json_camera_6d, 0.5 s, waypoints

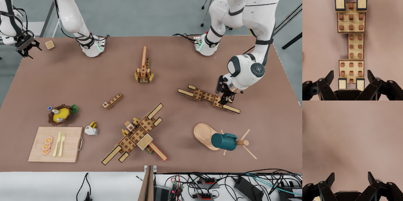R -916 -371 986, 2 37 93, -47 82 -31, 90. L 507 -21 900, 3 35 94, 37 -87 32, 89. Camera 939, -2 -34 -94
{"right": {"position": [-0.916, -0.371, 0.986], "rotation": [0.882, 0.430, -0.194, -0.471, 0.825, -0.314], "gripper": 0.090}, "left": {"position": [0.507, -0.021, 0.900], "rotation": [-0.930, -0.335, 0.152, 0.367, -0.874, 0.318], "gripper": 0.089}}

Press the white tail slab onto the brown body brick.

{"right": {"position": [-0.993, -0.545, 1.092], "rotation": [0.657, 0.705, -0.266, -0.753, 0.623, -0.209], "gripper": 0.090}, "left": {"position": [0.507, -0.021, 0.900], "rotation": [-0.930, -0.335, 0.151, 0.366, -0.874, 0.318], "gripper": 0.090}}
